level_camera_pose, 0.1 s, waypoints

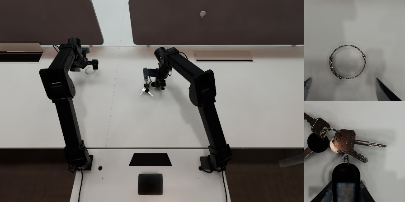R 28 808 574, -29 96 -1, -5 0 100, 35. L -392 802 674, -3 95 30, 99 0 10, 87. Camera 838, 0 87 49, 100 0 0
R507702393471596499495500600035 L402700419497595530599500510087

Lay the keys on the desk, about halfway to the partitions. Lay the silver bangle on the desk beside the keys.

R506705395467594497492501600000 L403698419496595532599500511088
